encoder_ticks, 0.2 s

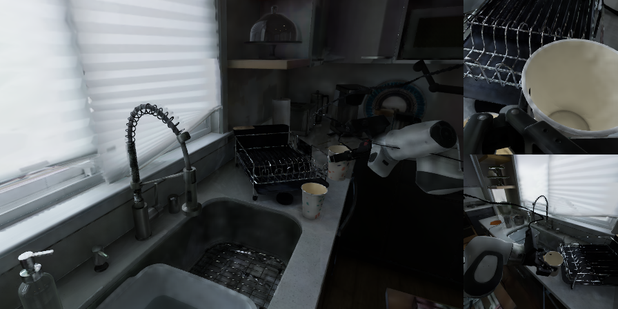R joints 15 -56 -76 -146 -120 162 -111, 434 355 212, 55 68 -48, 78 -63 0, 82. Camera -532 315 566, 84 41 -36, 44 -90 -1
2220,1416,1186,390,681,3888,789,82

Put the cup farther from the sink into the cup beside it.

2252,1458,1334,327,707,3627,1025,82
